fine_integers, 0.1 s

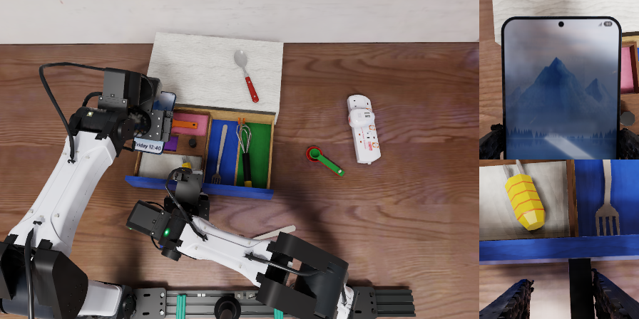R 252 89 70, 60 -4 -80, -11 -99 -3, 40. L 414 176 167, 47 -10 -88, -20 -98 0, 75. Camera 75 -21 866, 32 -1 -95, -1 -100 1
25202,8893,6975,29676,-1706,9957,3997,41359,17585,16718,29804,-3013,7558,7486

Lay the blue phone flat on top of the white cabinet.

25197,7825,5892,29587,-1427,9518,3996,41373,17578,16714,29814,-3018,7574,3371
